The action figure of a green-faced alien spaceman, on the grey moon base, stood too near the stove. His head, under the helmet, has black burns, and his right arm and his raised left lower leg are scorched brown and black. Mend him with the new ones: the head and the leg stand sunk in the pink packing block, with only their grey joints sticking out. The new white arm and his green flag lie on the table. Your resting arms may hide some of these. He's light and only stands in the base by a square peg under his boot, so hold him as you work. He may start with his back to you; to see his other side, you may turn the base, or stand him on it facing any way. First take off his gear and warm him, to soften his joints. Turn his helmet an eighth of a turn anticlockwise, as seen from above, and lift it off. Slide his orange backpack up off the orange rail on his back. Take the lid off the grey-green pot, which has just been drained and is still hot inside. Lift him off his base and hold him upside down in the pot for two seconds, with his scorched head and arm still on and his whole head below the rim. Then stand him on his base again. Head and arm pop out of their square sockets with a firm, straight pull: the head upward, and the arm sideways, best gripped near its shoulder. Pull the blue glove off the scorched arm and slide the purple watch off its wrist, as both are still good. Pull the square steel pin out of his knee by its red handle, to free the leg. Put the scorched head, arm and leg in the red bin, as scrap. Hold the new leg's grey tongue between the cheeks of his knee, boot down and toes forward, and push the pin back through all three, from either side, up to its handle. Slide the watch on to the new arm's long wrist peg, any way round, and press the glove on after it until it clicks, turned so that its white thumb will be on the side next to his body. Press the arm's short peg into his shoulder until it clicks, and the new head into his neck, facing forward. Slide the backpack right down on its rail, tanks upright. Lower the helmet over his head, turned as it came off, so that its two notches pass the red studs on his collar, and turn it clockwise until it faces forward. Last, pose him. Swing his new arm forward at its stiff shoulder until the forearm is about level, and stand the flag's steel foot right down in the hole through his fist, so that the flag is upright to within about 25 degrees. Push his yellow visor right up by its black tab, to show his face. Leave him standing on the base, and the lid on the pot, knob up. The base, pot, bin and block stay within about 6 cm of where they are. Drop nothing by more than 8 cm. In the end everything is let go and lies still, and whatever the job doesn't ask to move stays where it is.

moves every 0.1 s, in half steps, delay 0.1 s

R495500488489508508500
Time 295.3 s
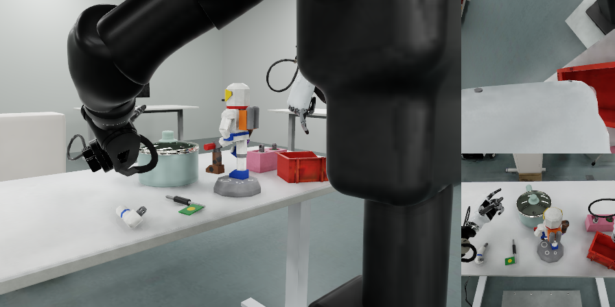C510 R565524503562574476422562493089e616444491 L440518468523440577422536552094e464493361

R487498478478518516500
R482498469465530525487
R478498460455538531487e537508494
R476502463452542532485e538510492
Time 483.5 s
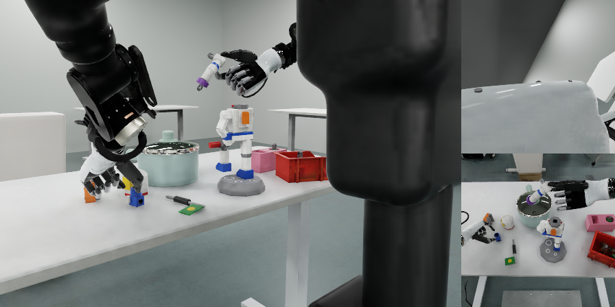C510 R493485476418457463448584517025e605459494 L447555439543564563418500557044e456472351

R502498505 L499504497
R503498504 L499504497
R501498503 L499504497
R500500504 L499504497
L499502497
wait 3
L504512502
L507522508
L511530510
L510530512
L507524508
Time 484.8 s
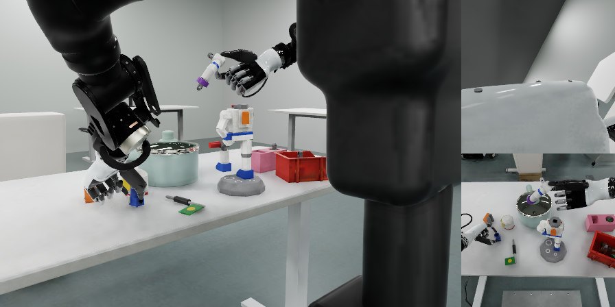C510 R493485476418457463448584517025e605459494 L448560441543564563418500557044e456475353

L505516507e507524499
L503508504498498499484e506518492
L502504501499498497484
L502502501501500498492
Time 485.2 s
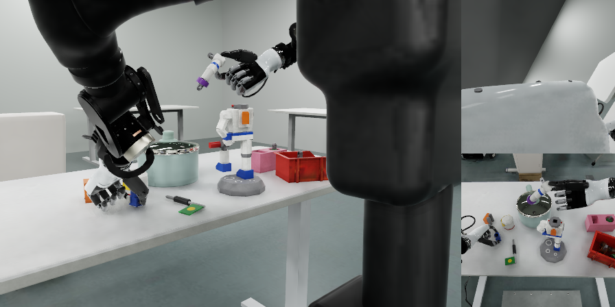C510 R493485477418457463448584517025e605459494 L449562442543565563417500556037e457478353

hold
L500502500500500500469
L501502503500500500468
L501502503500500500480e504510493
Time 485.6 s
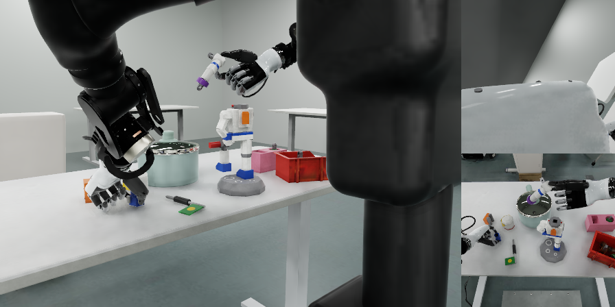C510 R493485477418457463448584517025e605459494 L449562442543565563418500557024e458479353

L499500502500500500480e504510493
L500500500501500498480
hold
L498488499
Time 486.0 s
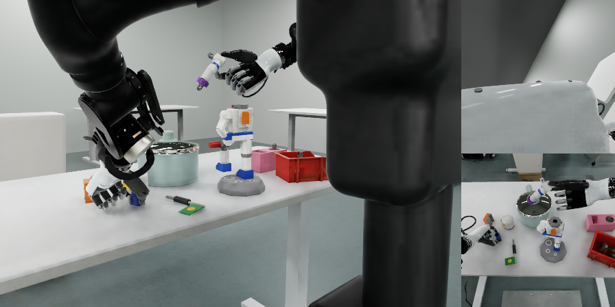C510 R493485477418457463448584517025e605459494 L449562442544564563418500557024e458480352

L498478499
L497466501
L496462503
L496474503
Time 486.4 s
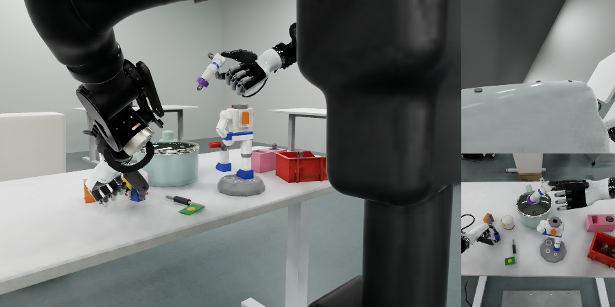C510 R493485477418457463448584517025e605459494 L449559441544564562418501557024e457478351

L496488503e502502492
L499496502e504508493
hold
hold
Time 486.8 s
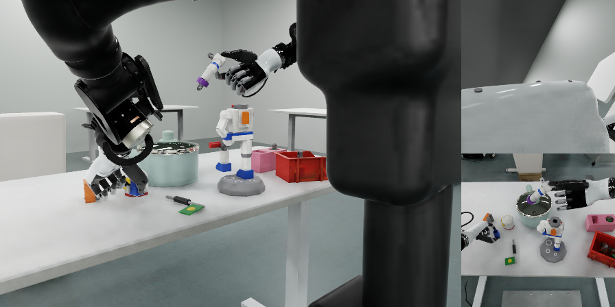C510 R493485477418457463448584517025e605459494 L449556442544564563418501557024e457477349

hold
hold
L505488507497506505490
L512478515495514509490
L527446534490534515490
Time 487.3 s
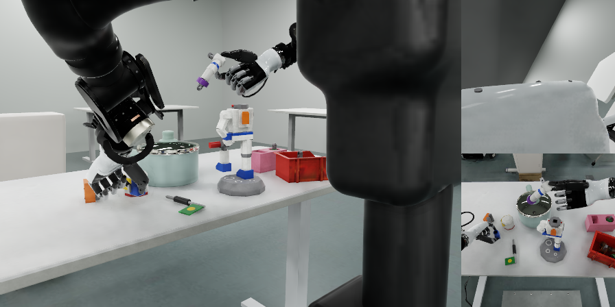C510 R493485477418457463448584517025e605459494 L450556442545566560420500559024e457475350

L537428546485548521490
L541406561485556526490
L545404561484558528490
L548400565485560528490
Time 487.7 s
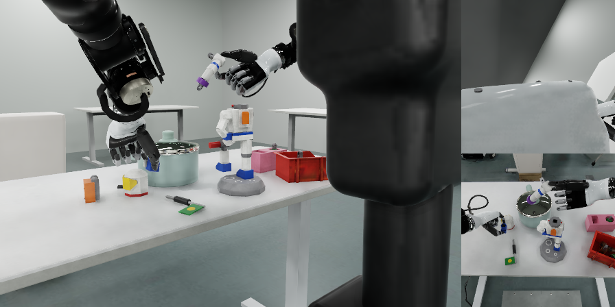C510 R493485477418457463448584517025e605459494 L458542450551579534445499583024e455466357

L549404563485560526490
L545408561485556526490
L547410562485554526490
L543420556485550524490
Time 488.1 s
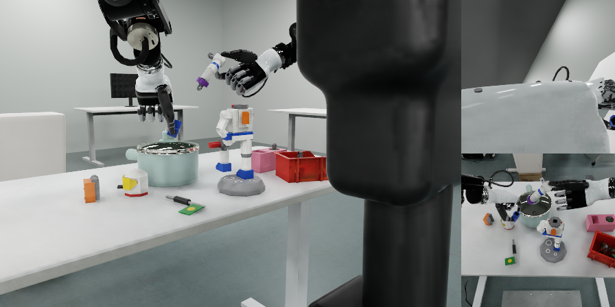C510 R493485477418457463448584517025e605459494 L468524461543590502484505599024e457454370

L539426551487546520490
L528446532494528512490
L521462520499512506490
L510482507
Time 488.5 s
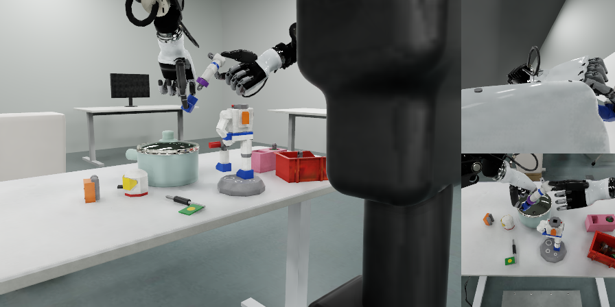C510 R493485477418457463448584517025e605459494 L475512469530594485509512599024e462446382

L504492505
L501496503
hold
hold
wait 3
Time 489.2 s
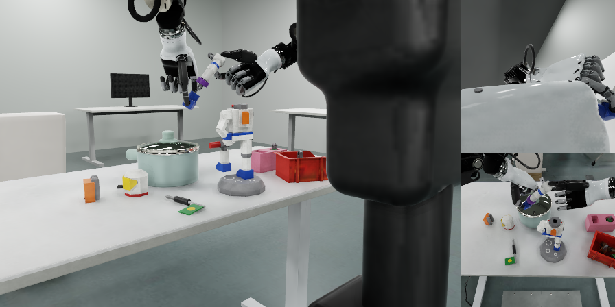C510 R493485477418457463448584517025e605459494 L475511470530594485510512599024e463445383

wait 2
L502500496496498500490
L502498492493498501490
L504496488490496502490
L503496486490494502490
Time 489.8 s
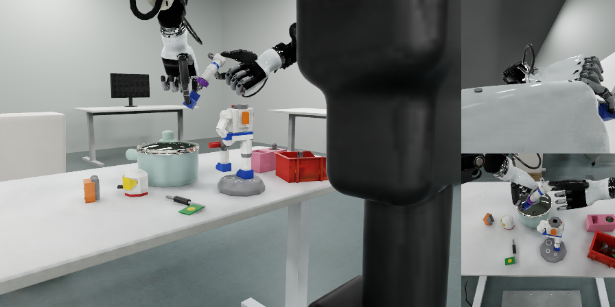C510 R493485477418457463448584517025e605459494 L476510468530594481508517598024e464444384

L504496488490496502490
L503496490491498500490
L502498496
hold
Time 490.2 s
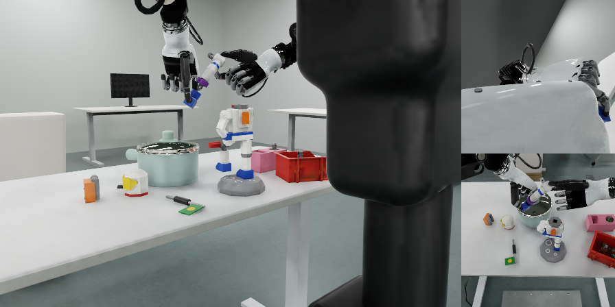C510 R493485477418457463448584517025e605459494 L476509466530593477506522597024e465443385

hold
hold
L503496499
L507492499499498502490
L509488500
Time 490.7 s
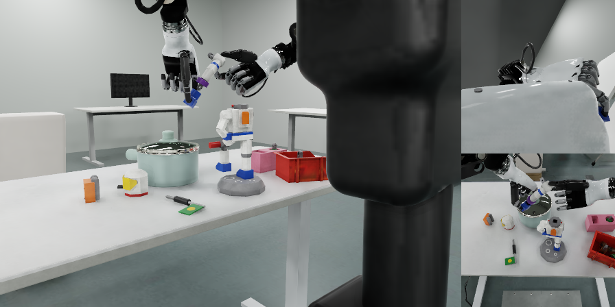C510 R493485477418457463448584517025e605459494 L476509466530593477505523597024e465442385

L513486502
L506492501
L504496502e504488500
Le504490500
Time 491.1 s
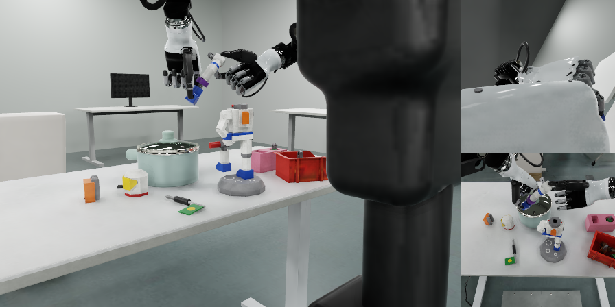C510 R493485477418457463448584517025e605459494 L478507466529593477504523597024e465441385

hold
hold
hold
L504494500
L508488502
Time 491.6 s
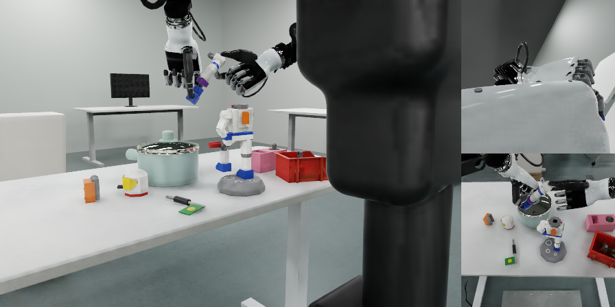C510 R493485477418457463448584517025e605459494 L478507466529593477505523597024e466440385

L510486503
L510486503
L506494501
L502502501e506486501
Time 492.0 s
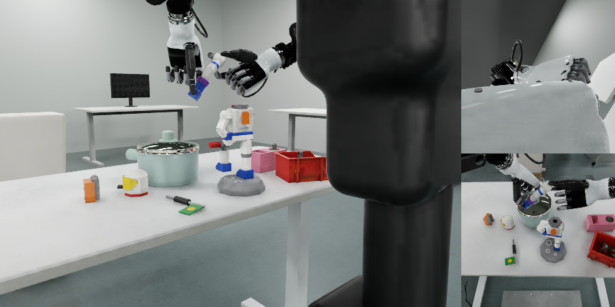C510 R493484477418457463448584517025e605459494 L479505467529593477504523597024e467439386

Le506486501
hold
hold
hold
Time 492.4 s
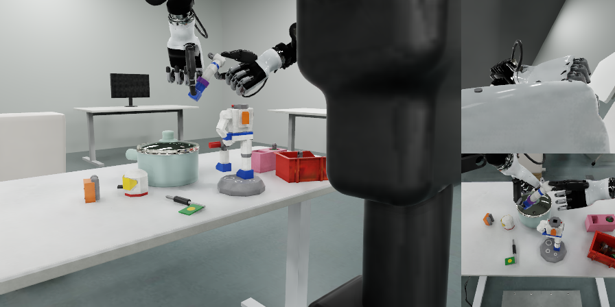C510 R493485477418457463448584517025e606459494 L479505467529593477504523597024e467437386

R517492506505496498490 L500498500500502500529
R534484513512492495490 L500498500500502500529
R560474528522488491490 L493500501501498503520
R577464537528484490490 L494500499500498500505
R596468549539482484490e540396480 L481492502
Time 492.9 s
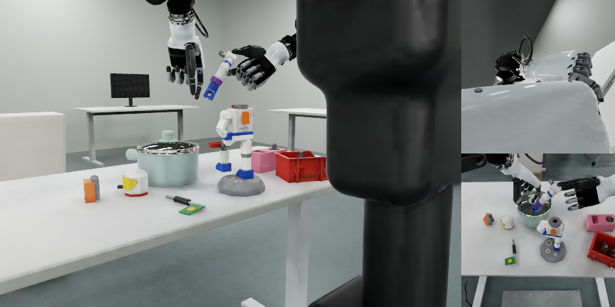C510 R502483479419466452452585522025e610453493 L480505467529593477505523597042e467437386

R604472551549478483490e527366464 L463482506
R584476538556474488490 L454484497e503486495
R559502521556472488490 L458490490502496496500e498486486
R535568493546474481490 L455496477504494493500
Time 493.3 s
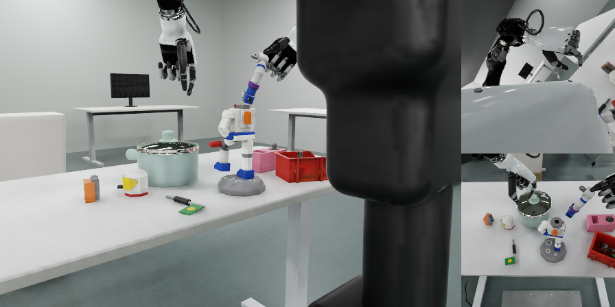C510 R522484488425497434459580543025e615436489 L474502467530592477506523597042e467436385

R517602480542478479490e471474492 L456502467505492489500
R497614462535480480490e447476493 L462514456509486473500
R482600457531480484490 L466524449514478460500
R483586462522486487490 L475530451517472448500
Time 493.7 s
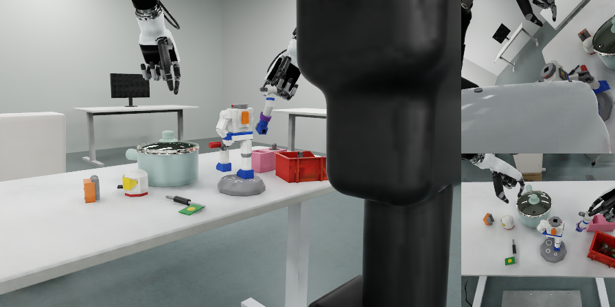C510 R525504486436528428463571561025e610432488 L467503461544588485501516599043e462438376

R491572469515490488490 L489530456520470443500
R486538475507494495490e454490492 L502534465522468439500
R481514479e461484489 L512538472521466437500
R482496486 L531540484521468437500
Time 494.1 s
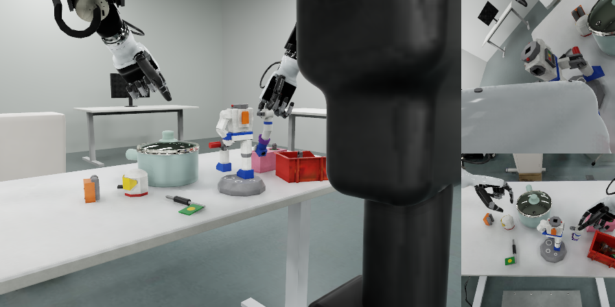C510 R523517481442539428465567565025e601432487 L466507454577563511484502599043e456448361

R492498494 L543540495521468437500
L557538507519472440500
L567538514518474444500
Re487486491 L572530526513480457500
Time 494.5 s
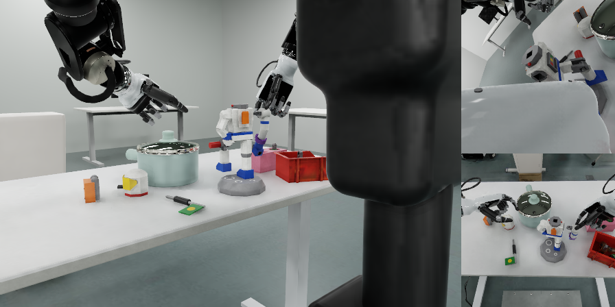C510 R521516480442539428464567565025e599431486 L475513456590521538462497592043e454461355

Re485484490 L569526528507486468500
R494494495 L559512530506492479500
R497496496 L552512526505496487500
L530506515502498492500e506528505
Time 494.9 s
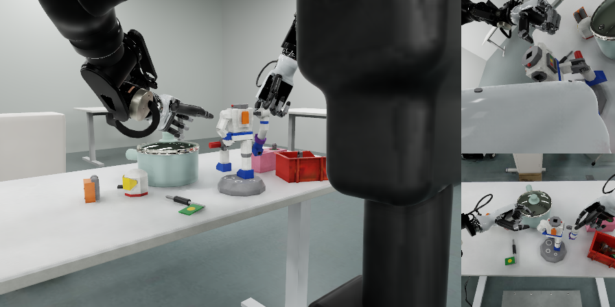C510 R521516480442539428464567565025e597429485 L487517462588500547453500588043e456471358

L513504502e505518496
L502504496
L501504498
L501504498
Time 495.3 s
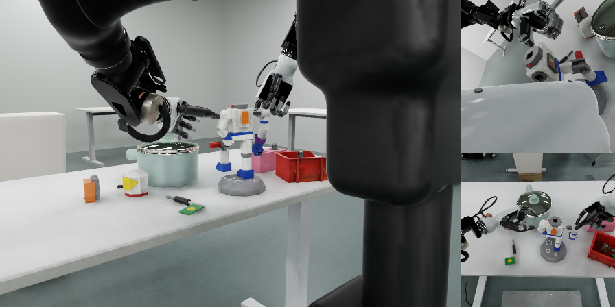C510 R521516480443539428464567565025e597429485 L490517463588497547453500588043e456474359

hold
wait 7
L508500506
L519500512
L528496516
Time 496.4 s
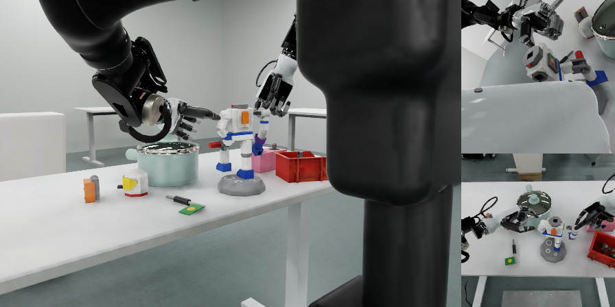C510 R521516480443539428464567565025e597429485 L491518464588498548452501588043e457475359

L529496517
L526494515
L525494513
L514494507500502500460
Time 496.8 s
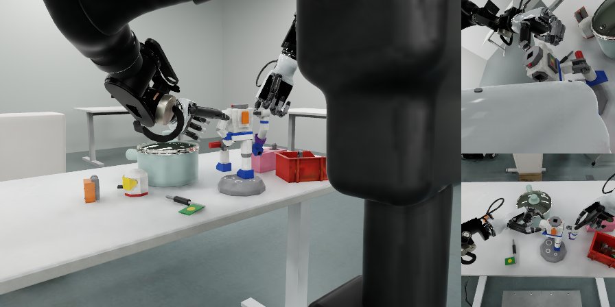C510 R521516480443539428464567565025e597429485 L496518467588497548452501588043e457476362

L505496503500502500460
L499496502500500500479
L499498502502500501478
L499498502502500501478
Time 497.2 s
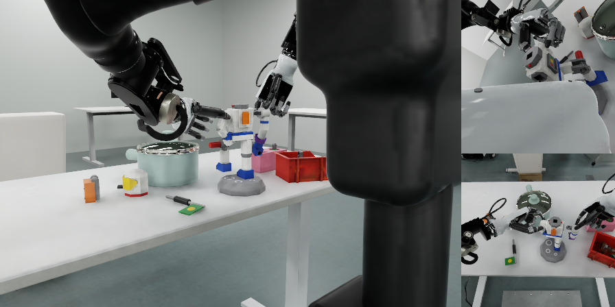C510 R521516480443539428464567565025e597429485 L497518467588498547453502588026e457476363

hold
L499496502
L499496502
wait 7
R496500498501500498490
R494500495500502496490
R488500494
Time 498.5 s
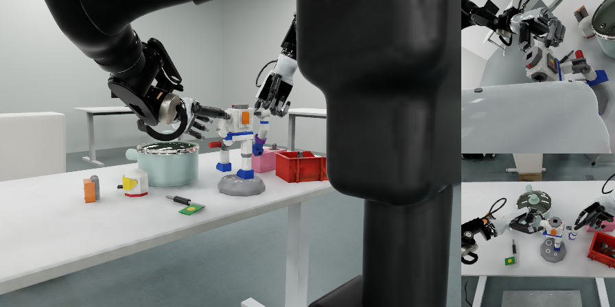C510 R521516480443539428465567565025e596429485 L497518467588498547453501588026e457476363

R485500494
R487500495e479488489
R488502496e478488486
R488496494
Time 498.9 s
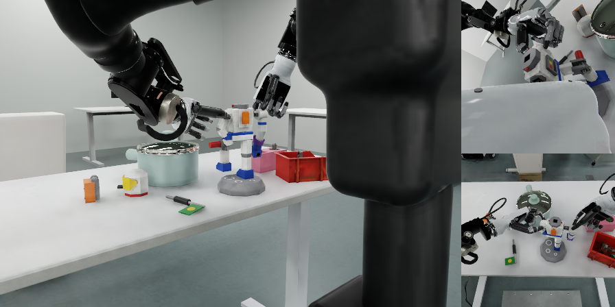C510 R519517479443540429467568565025e593428484 L497518467588498547453501588026e457476363

R492496494
hold
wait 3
R489500495
R482500491
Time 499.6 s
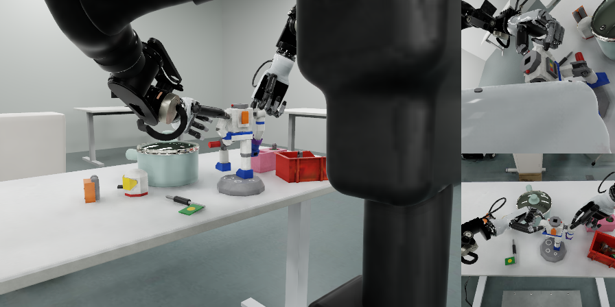C510 R518516478443540429466567566025e592427483 L497518467588498547453501588026e457476363

R483502489
R486502493
R495502497e485492490
R499500497e491490491
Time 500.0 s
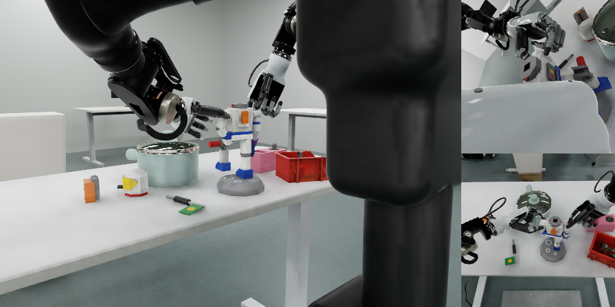C510 R515516477442540429466567566025e589427482 L497518467588498547453501588026e457476363

R499498497
hold
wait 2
R500500500501500498527
R500500500501500498527
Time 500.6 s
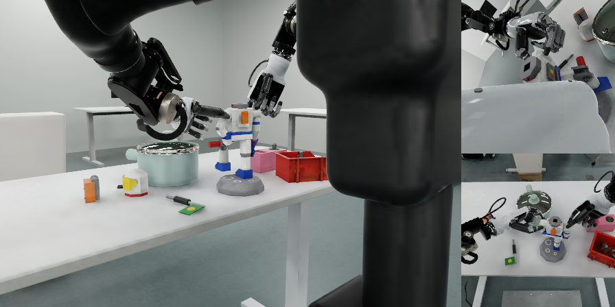C510 R515516477443540429466567566025e588426481 L497518467588498547453501588026e457476363

R500500500500500500519
R503502504502502501505
R503502504
R502500505
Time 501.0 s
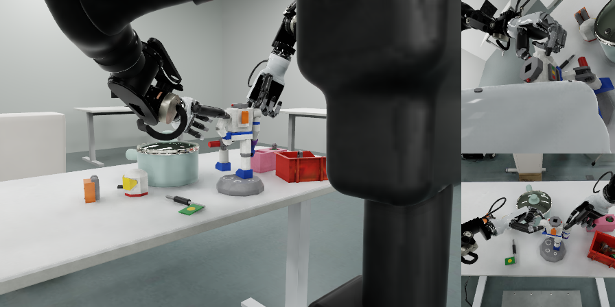C510 R515516476443540429466567566042e588426481 L497518467588498547453501588026e457476363

R501500507
R503500508
R503500508
R514492521
R526484533
R526488547504500500500
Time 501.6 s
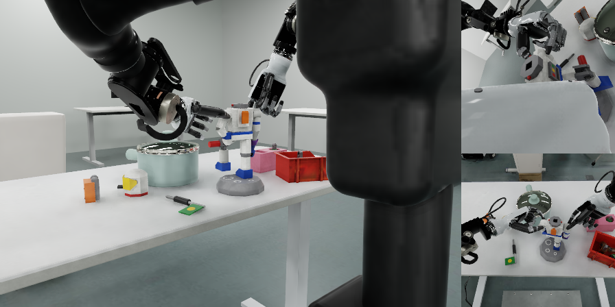C510 R517515478443540428466567565042e590426481 L497518467588498547453501588026e457476363

R524498550508498502500
R526520572520492506496
R531538592530488507500
R536548606536488509495
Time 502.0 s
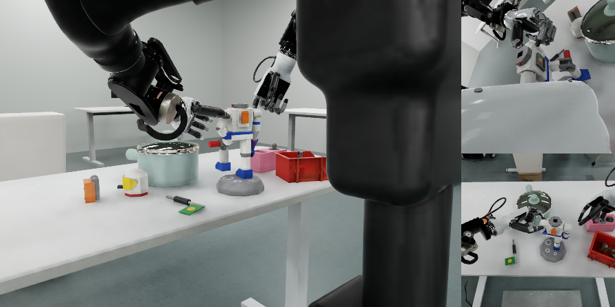C510 R522517490446547430460559571042e594427483 L497518467588498547453501588026e457476363

R538552609536486509500
R541556613536486509493
R540558615538486508494
R543558614538486508500
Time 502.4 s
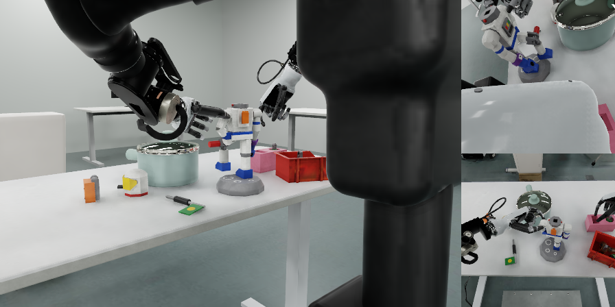C510 R528527512450562439447534578036e596433487 L497517467588498547453501588026e457476363

R544558612538486508500
R545558606535488507500
R544556599533488506500
R533544571523492503500
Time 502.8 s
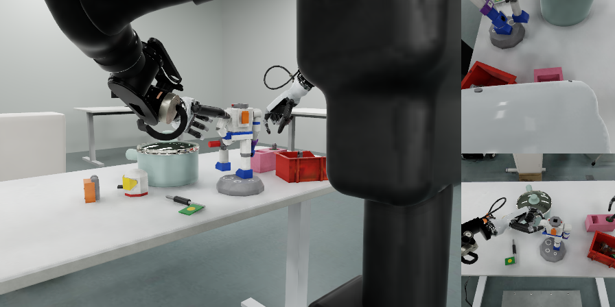C510 R535536535451573452437508577035e597443491 L497517467588498547453501588026e457476363

R526534542513496500500
R512518520506496501500
R507510508e510512503
R503504504
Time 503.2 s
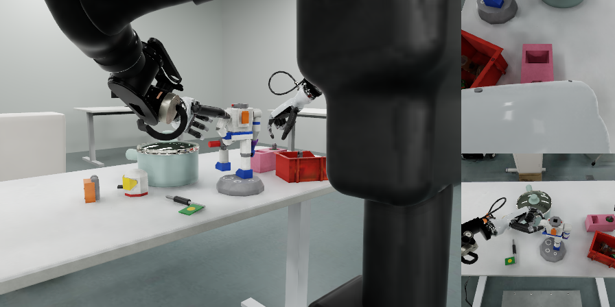C510 R538541542452576456433500574035e598451493 L497517467588498547453501588026e457476363

R511504505
R508502506
R506502505
R505502503
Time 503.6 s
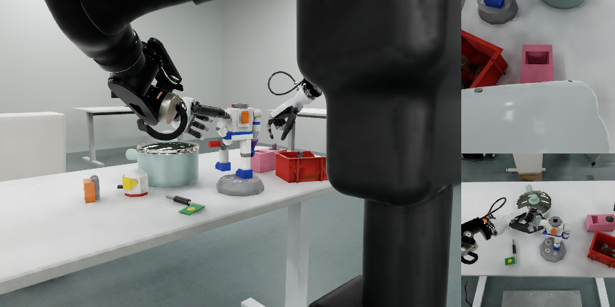C510 R538542542452576457433500574035e598451493 L497517467588498547453501588026e457476363

R505502503
R506502505
R506500505
R504500505
R505502503
R505502503
R505502503
R504500505
R504500505
R504500505
R504500505
R498510499
R492520494
R487528486
R485530486
R488524489
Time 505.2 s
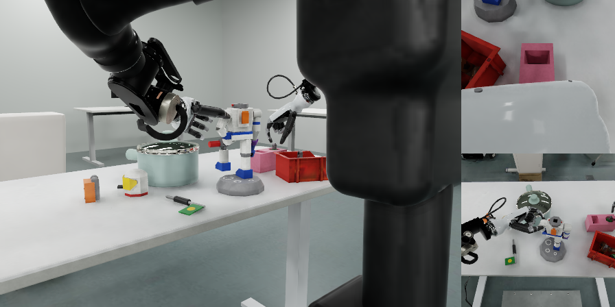C510 R536546540452576457433500575035e597453493 L497517467588498547453501588026e457476363

R493516492
R496508498501500498467
R500504500501500498467
R502502501501500498492
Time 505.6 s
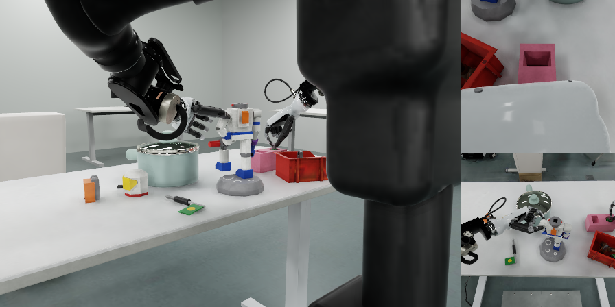C510 R535548539452577457433500574008e596455493 L497517467588498547453501588026e457476363

R502502501500500500495
R502502501500500500495
R502502501498500499495
hold
hold
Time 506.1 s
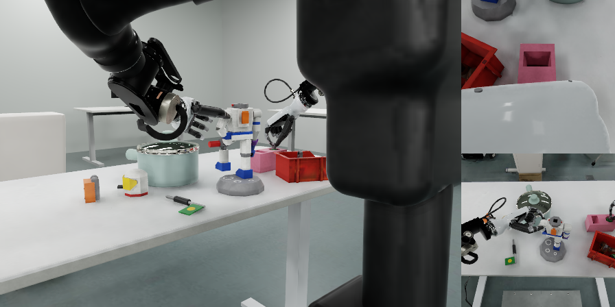C510 R535548539452577457433501574008e595455493 L497517467588498547453501588026e457476363

hold
hold
R500494500
R500486500
R500466500
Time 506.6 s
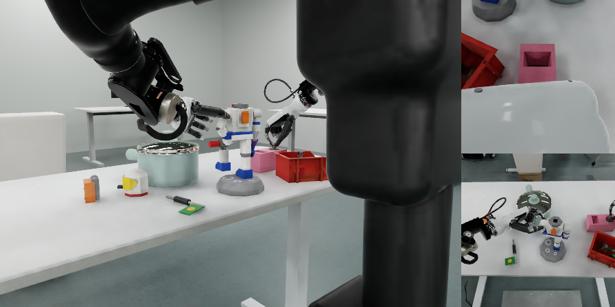C510 R535547539453576456433501574008e596454493 L497517467588498547453501588026e457476363

R503448504
R499446506
R498452508
R500472504
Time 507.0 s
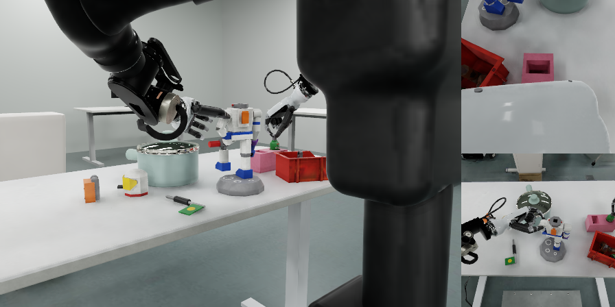C510 R535538539453576456433502574008e597448492 L497517467588498547453501588026e457476363

R501488503
R502496501
R501498503
R502498505
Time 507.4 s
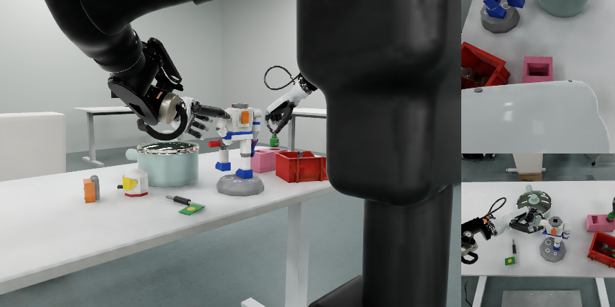C510 R535537539453576456433501574008e598446492 L497517467588498547453501588026e457476363

R501498503
hold
hold
R494490490504494505496 L500500500500500500527
R488484480509488509496 L500500500500500500527
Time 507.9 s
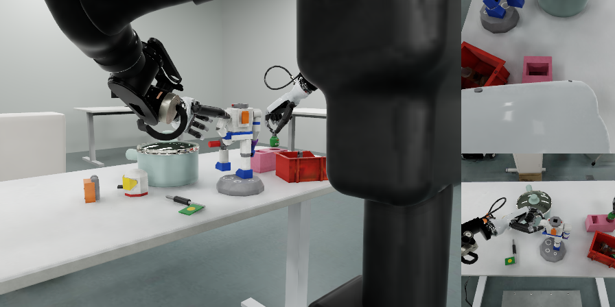C510 R535537538453577456432500573008e599446492 L497517467588498547453501588026e457476363

R472466454513478518496 L500500500500500500519
R458454433518468527496 L498502499500500500505
R446442416521460533496 L484502492
R444440411523458534496 L468502484
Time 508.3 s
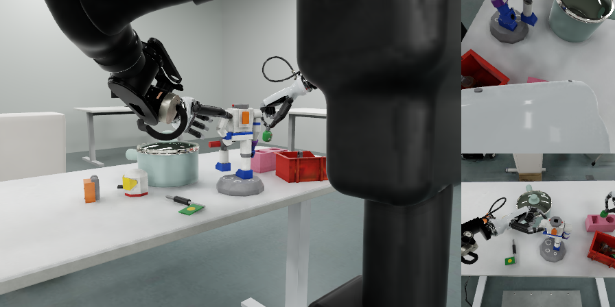C510 R527529526450574455419478555008e601443491 L497517467589497546454501589043e457476362

R442442407524458532496 L458502481495496493500
R439444408524458532496e524518506 L461502484490496484500
R436448406522458532496e543544513 L471494490482492460500
R451462421519466528496 L479488496475488440500
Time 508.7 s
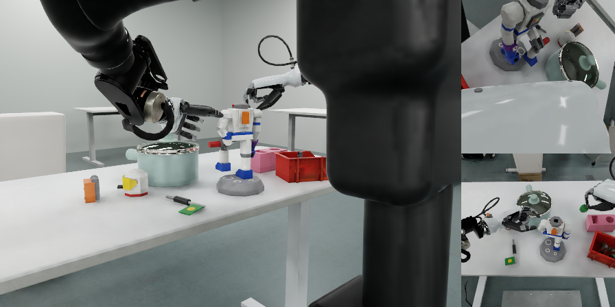C510 R513516507448570452415453524008e603444492 L491516464587489548453510588043e457475359

R453470420517470524496 L484488496469488433505
R445466414516468526496 L484488496469490433505
R440468411517466524496 L486486497471490434500
R438474410517466524496 L486488497469488433500
